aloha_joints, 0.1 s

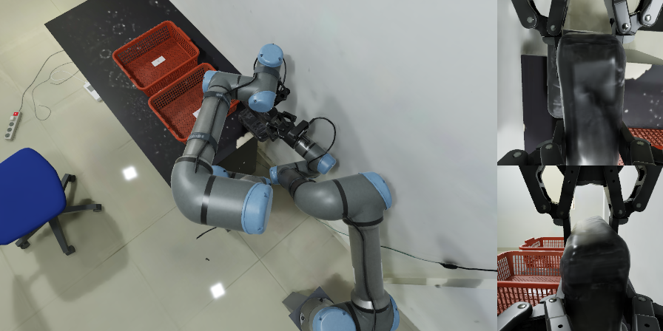R joints -27 -145 -93 59 123 -1, 343 394 888, -10 99 0, 99 10 0, 46. L joints -50 -70 -125 -71 95 123, 338 448 923, -1 11 -99, -99 -10 0, 46. Camera -105 -21 1969, 22 26 -94, 77 -64 0
[-0.877, -1.228, -2.179, -1.243, 1.659, 2.154, 0.52, -0.469, -2.537, -1.624, 1.026, 2.142, -0.012, 0.52]

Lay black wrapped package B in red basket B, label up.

[-0.878, -1.229, -2.178, -1.250, 1.659, 2.154, 0.07, -0.476, -2.530, -1.639, 1.030, 2.150, -0.017, 0.97]
